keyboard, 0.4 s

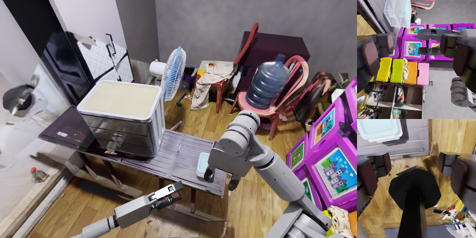R 198 808 347, -1 100 2, 90 1 -43, 101. L 7 806 301, 89 10 44, 10 -99 1, 102. Base. Camera 942, 0 73 69, 100 0 0

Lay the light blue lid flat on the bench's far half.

B 20 -3 1.4
